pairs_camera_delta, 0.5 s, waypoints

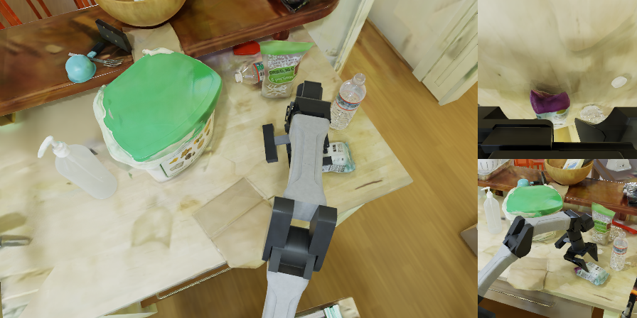R 229 -27 805, 28 28 92, -8 -95 31, 74. Camera 769, 0 -44 -90

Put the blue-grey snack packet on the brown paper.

position x=+0 y=+11 z=+12 rotation rx=-2.0 ry=-0.5 rz=-0.6
